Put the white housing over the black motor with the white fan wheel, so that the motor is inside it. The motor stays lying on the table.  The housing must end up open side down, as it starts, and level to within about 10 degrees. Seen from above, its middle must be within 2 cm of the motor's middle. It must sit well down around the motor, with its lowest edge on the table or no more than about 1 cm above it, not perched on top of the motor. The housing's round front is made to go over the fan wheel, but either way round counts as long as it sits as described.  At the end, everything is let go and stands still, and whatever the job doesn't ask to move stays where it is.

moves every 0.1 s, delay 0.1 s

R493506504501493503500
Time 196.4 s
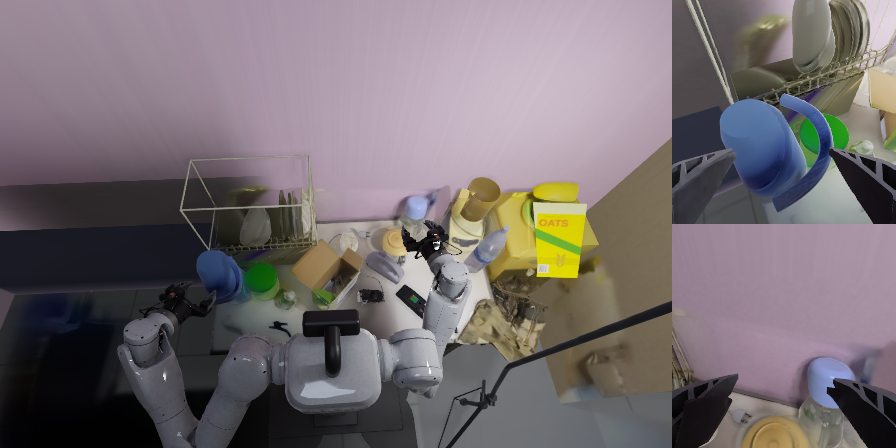C560 R567772406471528591595500530079e565797287 L393771348526558577594503466079e410768235

R485511508502486506500
R486515510500484508500
R485514511498483508500
R487511510495484508500
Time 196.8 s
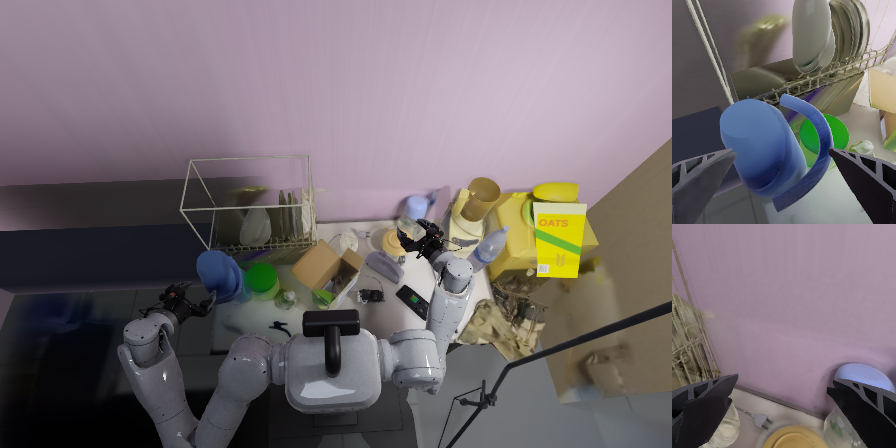C560 R561777409451523584587508548079e568796290 L393771348526558577594503466079e410768235

R487509509493484508500
R489507508491485507493
R491506508488486506493
R493503506486488504492
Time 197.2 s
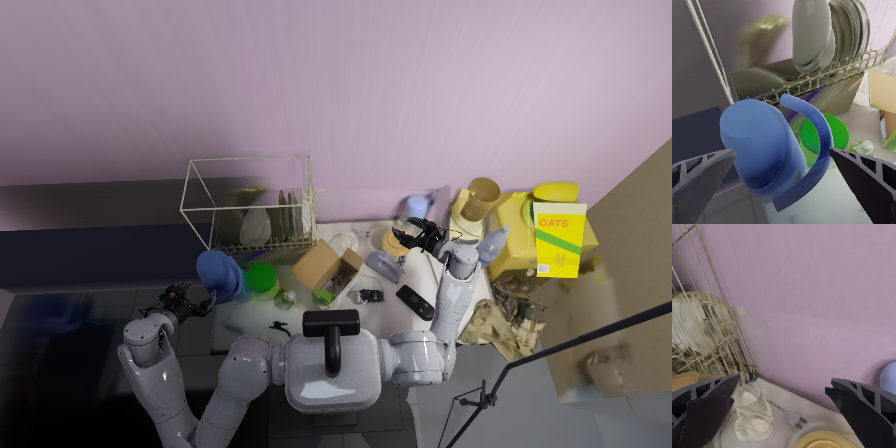C560 R556781412431525568572525565075e577792299 L393771348526558577594503466079e410768235

R494501505485489501500
R495500504485490498493
R497499504484491495495e533466525
R498500502485492491491e534461522
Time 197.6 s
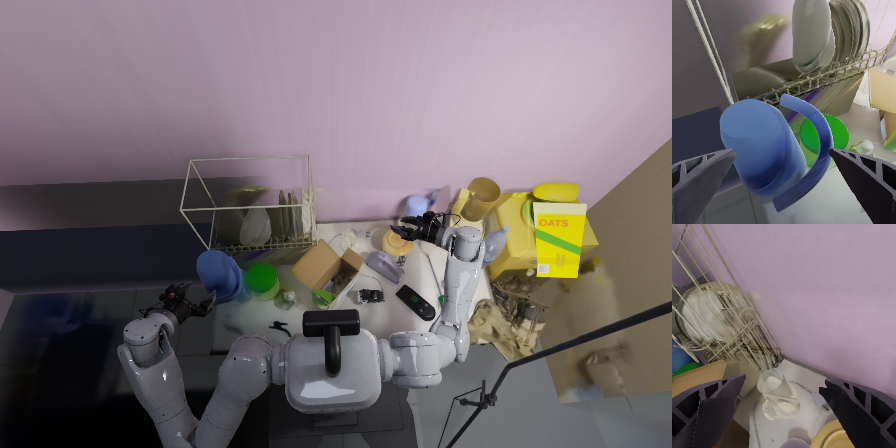C560 R553782413421536549561542568065e587782310 L393771348526558577594503466079e410768235

R501503501486494487493
R501503499488494485490
R501502499491495484494
R504506498493495481492
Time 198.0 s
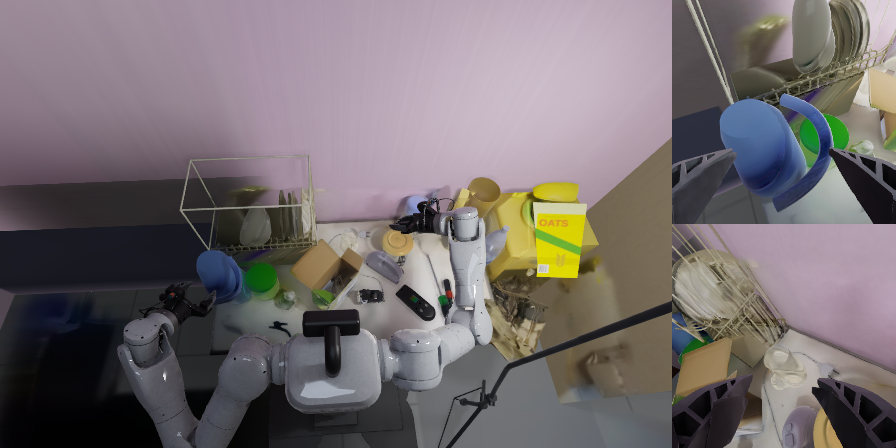C560 R551783413424556532561546565054e598766317 L393771348526558577594503466079e410768235

R507511496495495478494
R504510495498494479492
R504509494499494480495
R501511493500493481495
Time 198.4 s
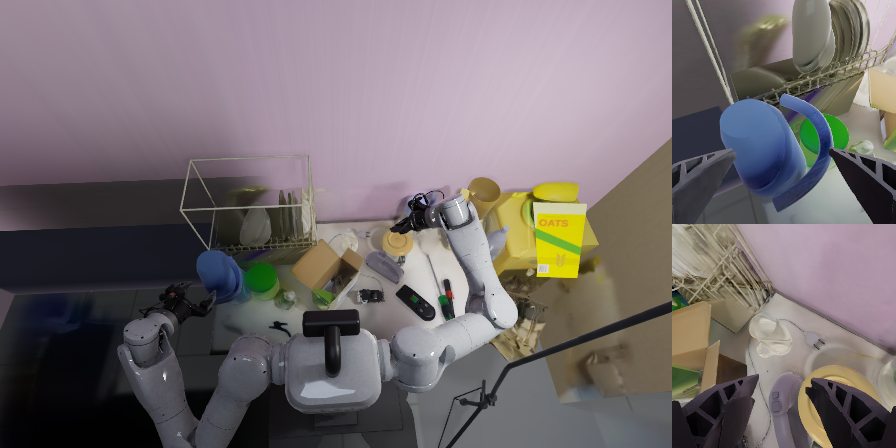C560 R552788411441577522567533566044e607746321 L393771348526558577594503466079e410768235

R502512493501492480500
R500515491500492481500
R499516490500492481500
R498520487499491481500
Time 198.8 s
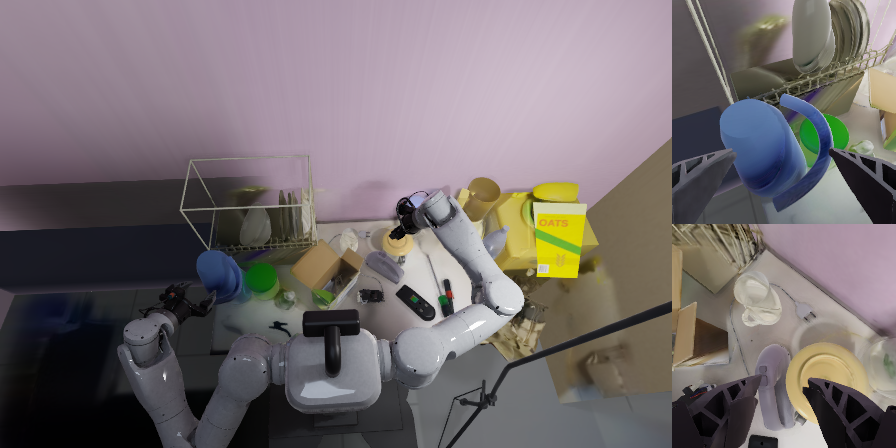C560 R553795407462591516567516573040e606733326 L393771348526558577594503466079e410768235

R497522485498491481500
R498522484497493484500
R498519485497494486500
R499517487497495489500
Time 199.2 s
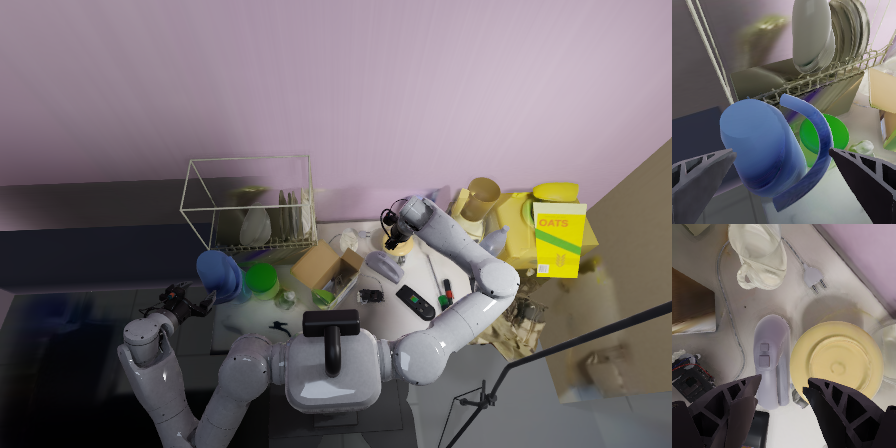C560 R551804401483598508561504579040e602722332 L393771348526558577594503466079e410768235

R499511492498497492500
R499509493498499495500e489487508
R499508493498499495500
R500507494498498495500
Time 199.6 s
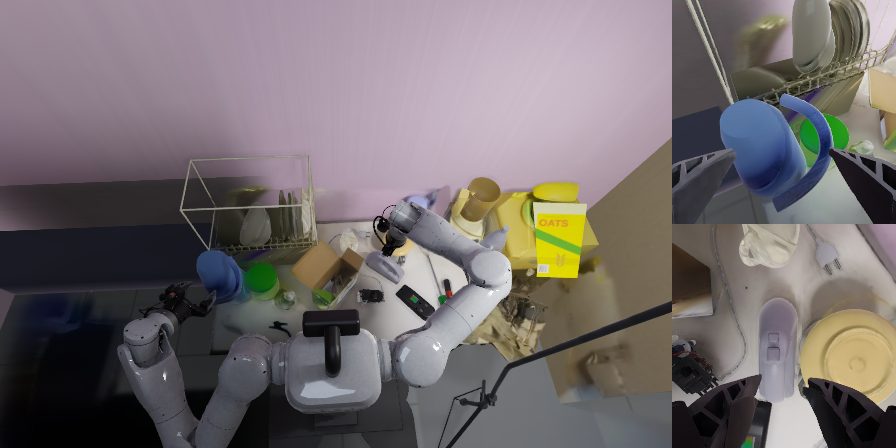C560 R551809397493600504559501581040e597716336 L393771348526558577594503466079e410768235

R499506494498499497500
R499505495499500498500
R499505496499499497500e490489506
R499505496498499497500e488487507
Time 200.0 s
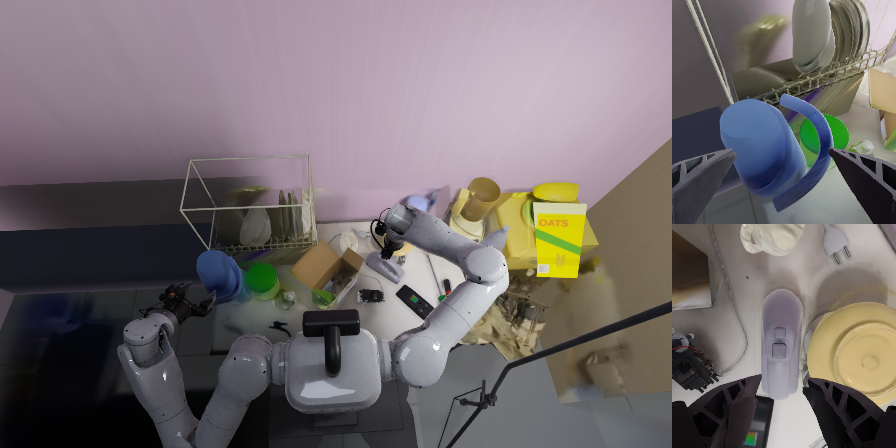C560 R550812395497600502559501581040e595714338 L393771348526558577594503466079e410768235

R501504497499499497500
R501503499
R499502498e493492503
R499501498e494492503
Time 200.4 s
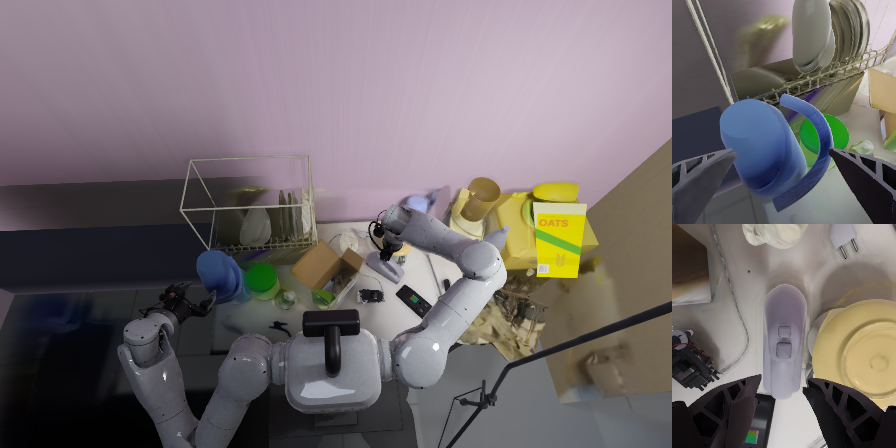C560 R550814394499600500558501581040e592712340 L393771348526558577594503466079e410768235

R502499500
hold
hold
hold
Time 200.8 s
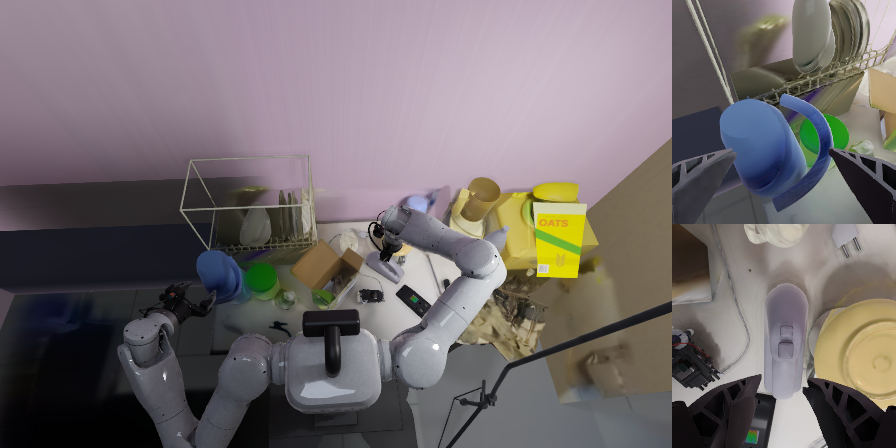C560 R550814394500600500558500582040e591710340 L393771348526558577594503466079e410768235

hold
R502508499500501499494
R504517498500501499494
R503521497
R503518498e490497506
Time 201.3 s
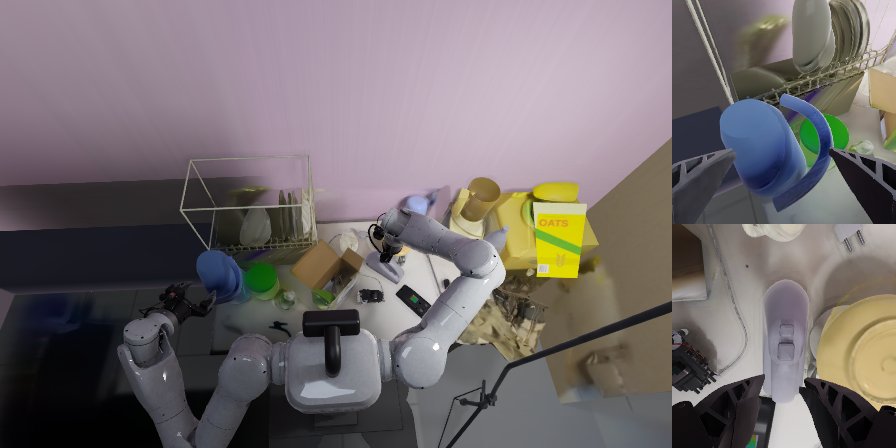C560 R551817394500600500558500581035e591711341 L393771348526558577594503466079e410768235

R503514499e487493507
R505507502
R502506502500501500495
R501507501500501500495
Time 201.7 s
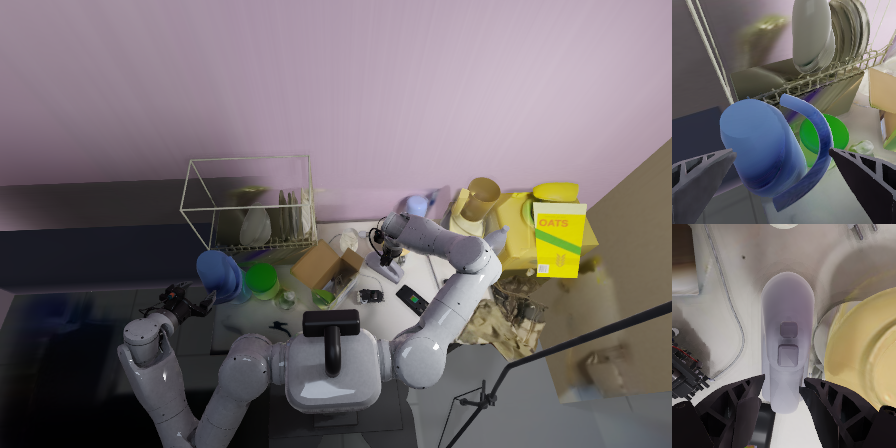C560 R552822393500600500559500581033e588710343 L393771348526558577594503466079e410768235

R501507500e488493505
R500507500e486490506
R503505502
R503505502
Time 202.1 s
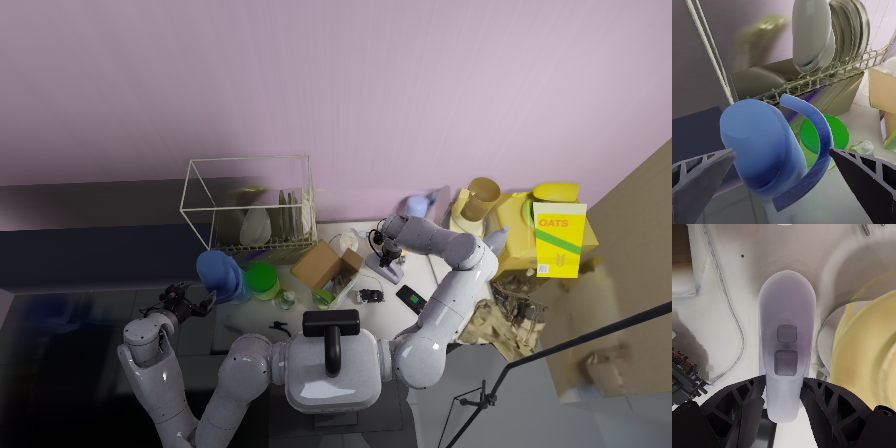C560 R551825393500600499559501581030e585709345 L393771348526558577594503466079e410768235

R501505501
R501503501500500500470e493496503
R500501501500500500470e493495502
R502500501500500499474
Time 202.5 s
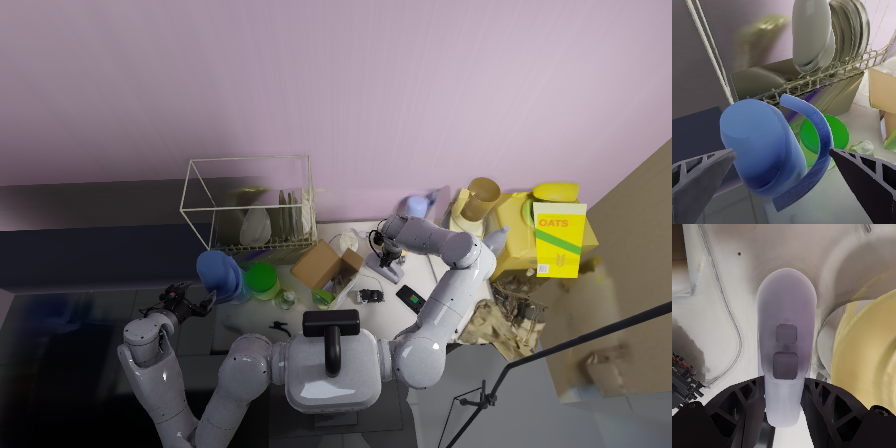C560 R552827393499600500559501581026e583709346 L393771348526558577594503466079e410768235

R501500501500500499474
R501500501500500499474
hold
hold
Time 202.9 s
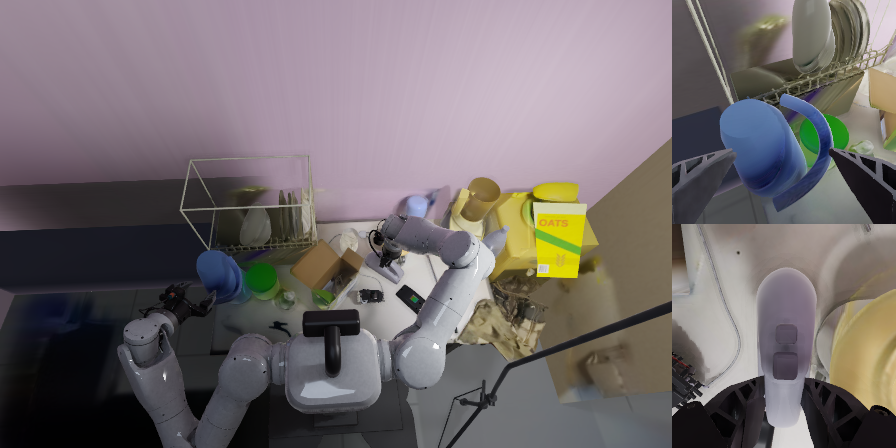C560 R552827393500600499559500581027e583708346 L393771348526558577594503466079e410768235

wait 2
R500487497
R500473494
R499458487501497501490
R500450480501495501490
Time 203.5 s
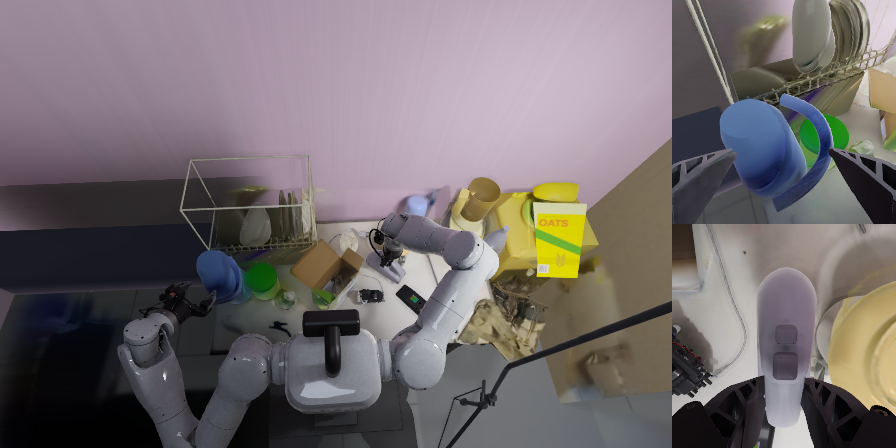C560 R552820391501600499558500581027e584704343 L393771348526558577594503466079e410768235

R501453475501489501490e510461470
R502460474501484501490e506462470
R505470473501482500490
R502476475501481500490
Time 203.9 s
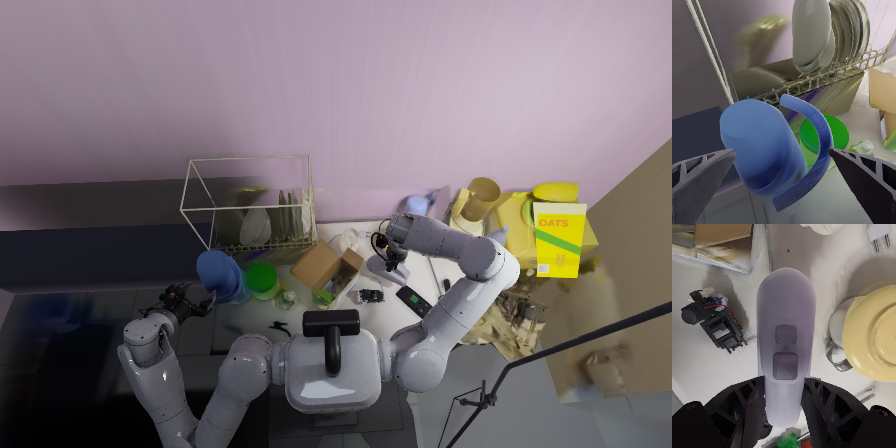C560 R553804380500600499543500590027e588691332 L393771348526558577594503466079e410768235

R500483473500481500490
R498486474500482501490
R495492475500483501490
R492495478500486500490
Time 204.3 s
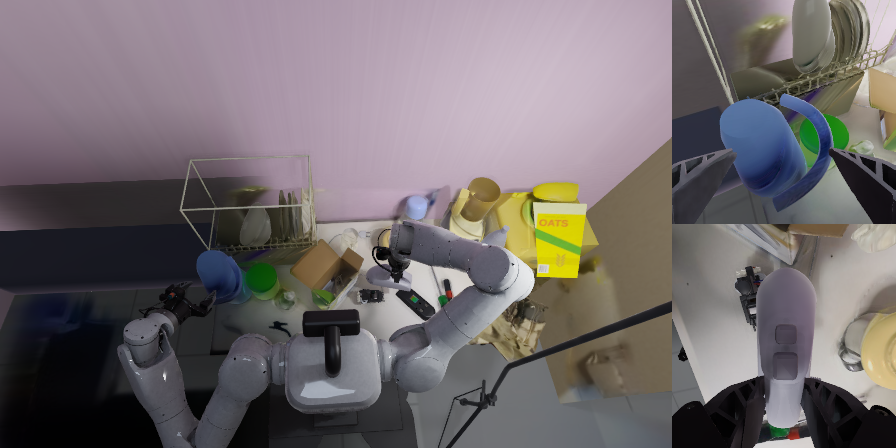C560 R552798370500600500517500599027e590684323 L393771348526558577594503466079e410768235

R492497481500488500490
R491499488500492500490
R491501492500496500490
R490501495500497500490
